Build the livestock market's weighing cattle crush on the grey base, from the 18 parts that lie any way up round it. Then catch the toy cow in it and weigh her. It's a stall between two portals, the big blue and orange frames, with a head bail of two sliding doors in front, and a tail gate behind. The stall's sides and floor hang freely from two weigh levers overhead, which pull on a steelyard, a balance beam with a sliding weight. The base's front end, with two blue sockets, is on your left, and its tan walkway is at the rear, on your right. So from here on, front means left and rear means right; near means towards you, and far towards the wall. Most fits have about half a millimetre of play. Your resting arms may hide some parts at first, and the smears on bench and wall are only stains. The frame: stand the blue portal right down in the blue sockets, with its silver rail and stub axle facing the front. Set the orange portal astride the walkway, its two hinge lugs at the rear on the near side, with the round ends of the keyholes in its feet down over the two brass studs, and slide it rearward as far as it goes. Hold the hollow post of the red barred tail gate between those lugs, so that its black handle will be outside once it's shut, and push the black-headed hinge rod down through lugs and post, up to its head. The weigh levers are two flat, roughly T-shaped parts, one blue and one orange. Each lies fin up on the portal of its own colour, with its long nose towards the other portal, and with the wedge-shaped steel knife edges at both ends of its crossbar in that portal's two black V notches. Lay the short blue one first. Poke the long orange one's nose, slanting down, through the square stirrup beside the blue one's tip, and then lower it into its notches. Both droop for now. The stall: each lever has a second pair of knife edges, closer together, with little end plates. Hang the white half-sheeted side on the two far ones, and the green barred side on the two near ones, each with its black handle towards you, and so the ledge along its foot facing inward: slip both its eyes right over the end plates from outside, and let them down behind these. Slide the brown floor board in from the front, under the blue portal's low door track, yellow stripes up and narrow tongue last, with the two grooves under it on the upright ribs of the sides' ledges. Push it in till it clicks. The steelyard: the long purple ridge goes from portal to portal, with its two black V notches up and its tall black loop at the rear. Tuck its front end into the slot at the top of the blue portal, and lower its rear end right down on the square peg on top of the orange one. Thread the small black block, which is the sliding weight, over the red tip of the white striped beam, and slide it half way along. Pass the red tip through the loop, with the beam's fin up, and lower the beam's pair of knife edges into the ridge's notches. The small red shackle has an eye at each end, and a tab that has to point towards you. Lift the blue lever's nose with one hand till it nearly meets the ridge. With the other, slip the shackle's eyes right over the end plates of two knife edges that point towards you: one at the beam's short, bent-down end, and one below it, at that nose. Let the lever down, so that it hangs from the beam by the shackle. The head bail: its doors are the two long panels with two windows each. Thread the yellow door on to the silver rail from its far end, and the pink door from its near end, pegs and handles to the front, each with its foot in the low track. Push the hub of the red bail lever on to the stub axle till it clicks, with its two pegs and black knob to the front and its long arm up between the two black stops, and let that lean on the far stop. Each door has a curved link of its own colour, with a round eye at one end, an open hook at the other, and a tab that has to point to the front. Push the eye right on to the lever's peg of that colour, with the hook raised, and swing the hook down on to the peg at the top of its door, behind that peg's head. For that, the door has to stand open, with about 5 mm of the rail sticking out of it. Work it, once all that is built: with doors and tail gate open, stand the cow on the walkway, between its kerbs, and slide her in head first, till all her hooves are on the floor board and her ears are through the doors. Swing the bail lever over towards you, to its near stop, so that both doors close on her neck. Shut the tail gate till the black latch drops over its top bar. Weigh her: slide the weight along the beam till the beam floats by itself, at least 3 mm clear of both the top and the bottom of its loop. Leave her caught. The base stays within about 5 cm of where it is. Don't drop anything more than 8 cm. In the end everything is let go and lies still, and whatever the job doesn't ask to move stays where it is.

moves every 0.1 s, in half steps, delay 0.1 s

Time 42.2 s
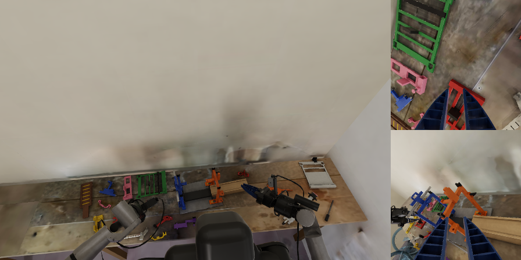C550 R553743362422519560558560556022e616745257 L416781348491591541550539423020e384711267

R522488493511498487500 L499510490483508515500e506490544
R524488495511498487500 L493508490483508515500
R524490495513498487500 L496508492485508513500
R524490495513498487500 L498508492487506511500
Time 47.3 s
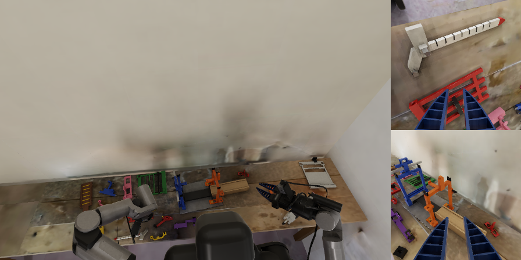C550 R569734356427532561564501576022e619740256 L412790337463593498409464520020e397692300

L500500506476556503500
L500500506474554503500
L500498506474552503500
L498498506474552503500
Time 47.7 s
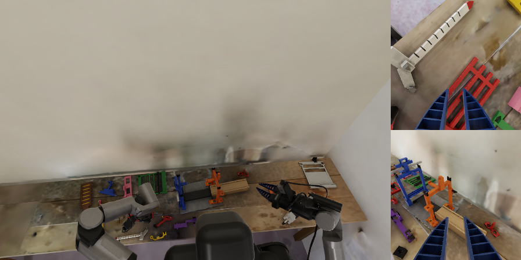C550 R569734356427532561564501576022e619740256 L412791338460592496427471562020e398693303

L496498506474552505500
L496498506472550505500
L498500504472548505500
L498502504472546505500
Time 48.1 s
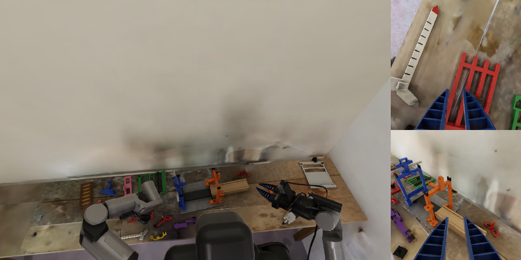C550 R569734356427532561564501576022e619740256 L412790339456589493458486590020e401694307

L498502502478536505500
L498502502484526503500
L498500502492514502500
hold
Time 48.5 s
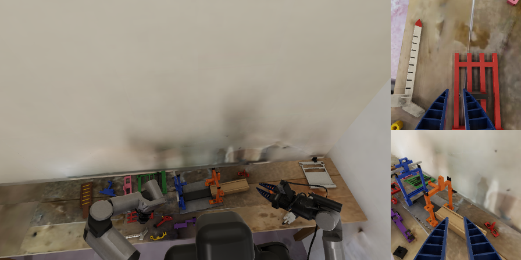C550 R569734356427532561564501576022e619740256 L412791339452587491481499598020e404695310

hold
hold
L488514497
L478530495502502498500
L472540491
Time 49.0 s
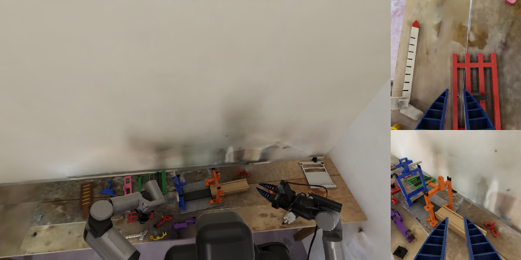C550 R569734356427532561564501576022e619740256 L410793340452587492482499598020e403695310

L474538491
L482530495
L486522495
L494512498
